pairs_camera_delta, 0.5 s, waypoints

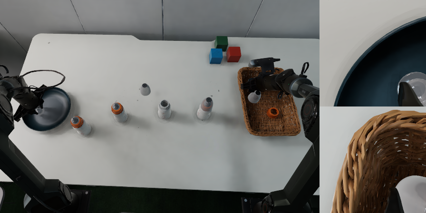R 386 -95 932, -9 -7 99, 99 -14 8, 43. L -498 10 916, -16 33 93, 52 -77 37, 21. Camera 858, -2 -41 -91

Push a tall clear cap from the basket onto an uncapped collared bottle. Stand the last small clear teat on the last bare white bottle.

R: position x=-77 y=-40 z=-56 rotation rx=-0.6 ry=-4.3 rz=-8.4 grip=-12 | L: position x=+68 y=-39 z=-92 rotation rx=+3.2 ry=+5.1 rz=+16.5 grip=-5
